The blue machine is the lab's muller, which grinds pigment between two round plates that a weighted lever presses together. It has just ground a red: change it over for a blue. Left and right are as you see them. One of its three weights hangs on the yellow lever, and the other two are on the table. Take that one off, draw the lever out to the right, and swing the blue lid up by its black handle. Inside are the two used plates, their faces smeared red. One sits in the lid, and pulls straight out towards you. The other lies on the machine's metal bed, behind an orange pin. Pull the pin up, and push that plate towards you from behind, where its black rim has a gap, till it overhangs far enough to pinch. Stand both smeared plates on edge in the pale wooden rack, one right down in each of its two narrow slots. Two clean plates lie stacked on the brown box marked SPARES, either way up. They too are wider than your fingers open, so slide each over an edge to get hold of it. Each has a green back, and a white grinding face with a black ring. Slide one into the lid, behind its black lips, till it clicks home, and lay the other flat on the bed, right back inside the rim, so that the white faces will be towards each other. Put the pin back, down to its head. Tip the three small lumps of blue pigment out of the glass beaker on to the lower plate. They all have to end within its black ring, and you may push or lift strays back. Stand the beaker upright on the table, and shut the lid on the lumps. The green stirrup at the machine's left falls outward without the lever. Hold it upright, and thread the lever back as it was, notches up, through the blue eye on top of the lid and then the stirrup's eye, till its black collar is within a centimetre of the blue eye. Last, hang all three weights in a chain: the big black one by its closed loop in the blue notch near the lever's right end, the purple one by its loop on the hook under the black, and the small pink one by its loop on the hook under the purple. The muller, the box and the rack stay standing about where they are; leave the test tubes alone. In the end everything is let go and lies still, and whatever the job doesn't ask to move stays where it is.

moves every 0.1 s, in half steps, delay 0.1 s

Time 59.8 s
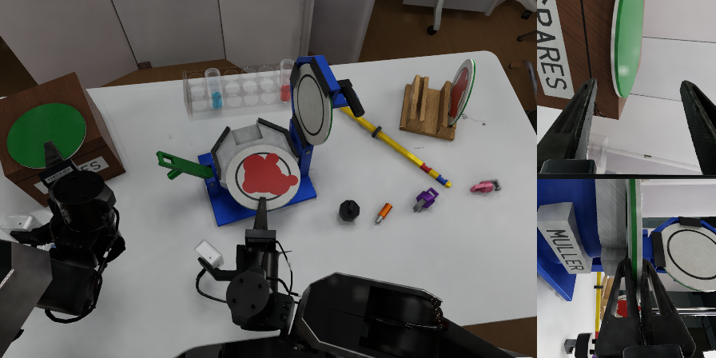C563 R497654317504503600500400503006 L416638329446522581488403519067

R502500502500500500495 L468496532
R501480488 L479498524
R501460474 L486506513
R502422468501500510495 L493502505498498502460
R504398466500502516495 L494502503500498502460
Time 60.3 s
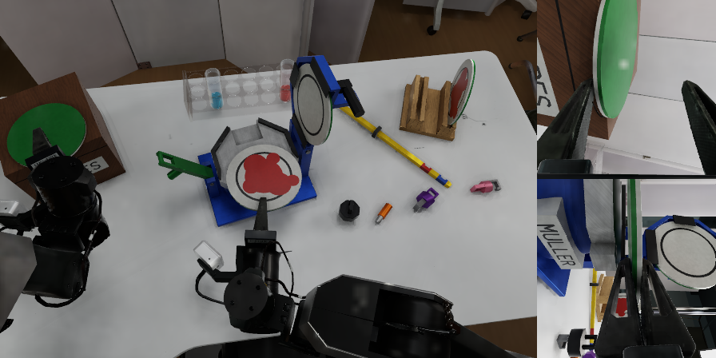C563 R497650315504504600500400504006 L412637334447523582487403519061

R510376469500504518495 L496500502500500500460
R512364467502504518495 L496500502500500500464
R525360477503506529495 L494500499500500500477
R538364486502510534495 L494498499500498500494
R558374505501512540495 L500478496500500502494
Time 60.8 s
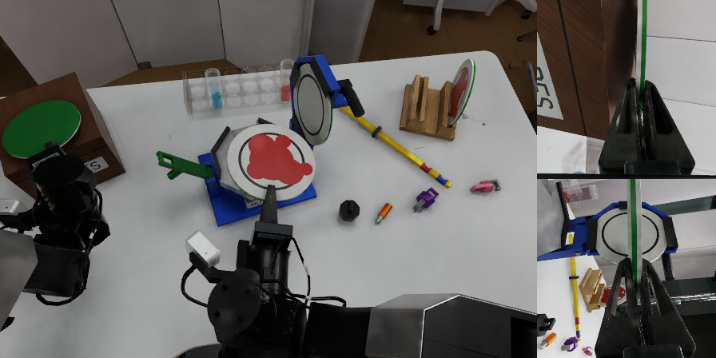C563 R501622308508505600518402503006 L411638334447523582487403519006

R570380518501514546495 L509458495500502502494
R588400537500518552495 L542448499492508519494
R597414546499518556495 L574448503484514536495
R608444561499520558495 L608454509479522546495
R613462568499520558495 L618458508474522553495
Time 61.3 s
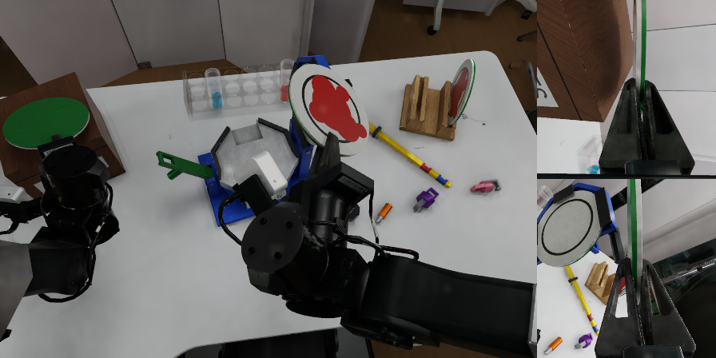C563 R520599315517511598560420499006 L419631334447523582508405532006

R614488576500520554495 L620464508473522555495
R614504578500520550495 L620468508473524555495
R609526579499520546495 L614476503473522555495
R605538581499518544495 L613482501473522555495
R597554582499516540495 L609486499475520557495
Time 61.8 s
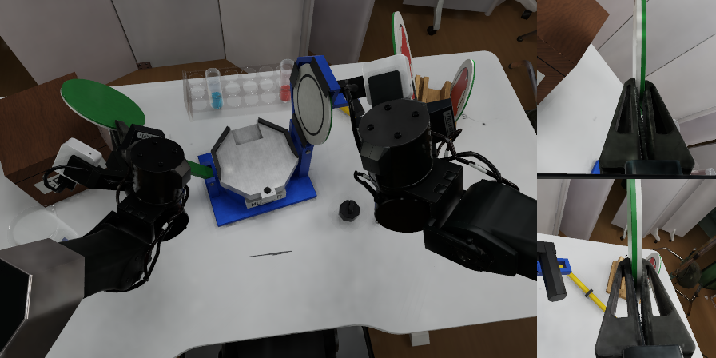C563 R545599334523522595590457489006 L445623335451519585559435548006

R593564581498516536495 L605488496475520557495
R585578579498516532495 L601496494475520556495
R580588576497514528495 L598498491475518557495
R568600570497510522495 L592504489477518558495
R561606568498510518495 L590506486477518558495
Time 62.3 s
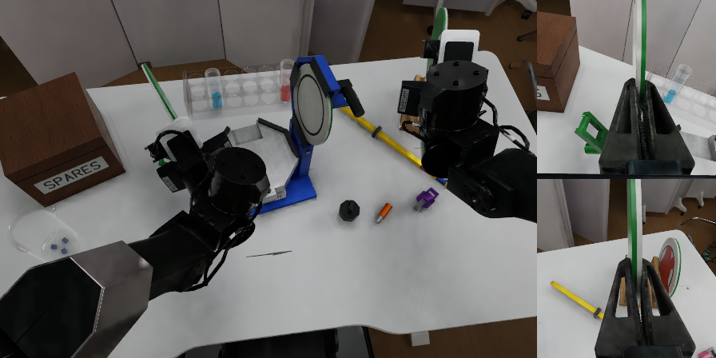C563 R564616354524529593597487479006 L468623334456515588588491546006

R553608563496508514495 L582512484479516558495
R549608560497506512495 L579516481479516558495
R541586549499506510495 L573522478479514558495
R532566538499504508495 L569524476479514560495
R516532522499502506495 L564532473479514560495
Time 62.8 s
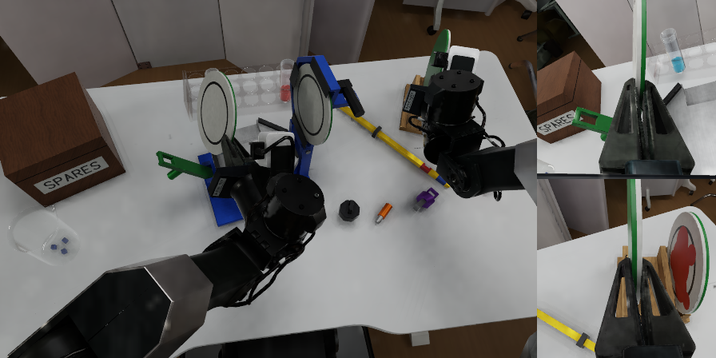C563 R575639369525534591597498475006 L486627330460511591582549530006

R509514509 L558538471481514560495
R502496504 L550544468481512562495
R500492502 L545550463481512562495
R500494502 L539554462481512562495
R500494502 L533558462481510560495
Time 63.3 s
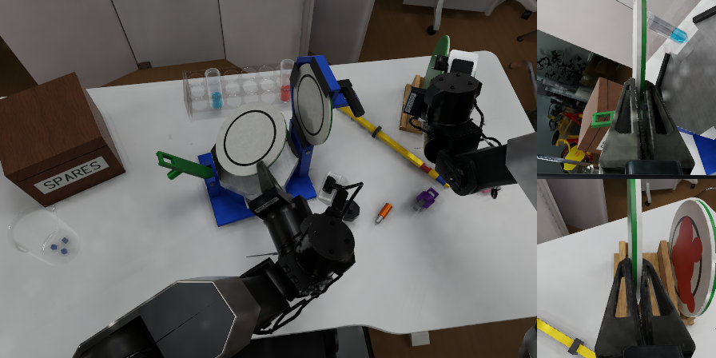C563 R577643370525535590596499474006 L498637323465506594541591509006

R500494502 L522556464484510554495
R500496502 L518552466486510549495
L506542487493506529495
L497536506499502512495
L497522512
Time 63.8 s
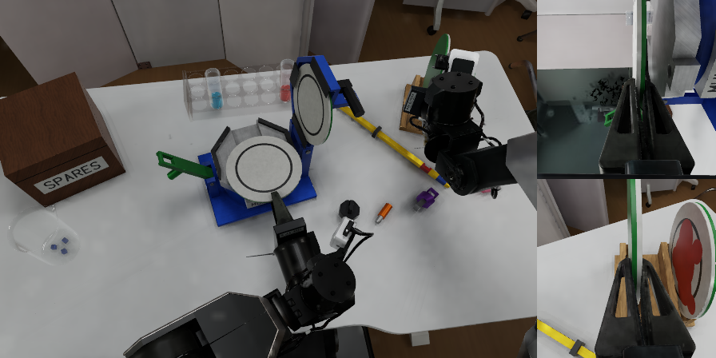C563 R577642371525535590596499474006 L502649317469504595501600496006

L497510512
L499500506
L502496502
L502496500
L502496500
